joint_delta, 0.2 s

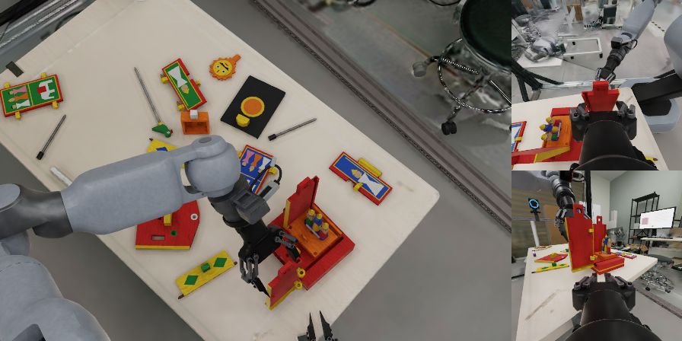R joints -59 64 -23 85 17 13 -12, 378 114 43, 55 81 -21, 83 -56 -1, 20. L joints 54 -31 -10 -100 -9 10 71, 361 195 134, -1 -65 -76, -100 2 0, 80. Camera 106 -6 1335, 28 31 -91, 74 -67 0

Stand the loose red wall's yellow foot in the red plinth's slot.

R500500500500500500500499 L489505513506496498496485
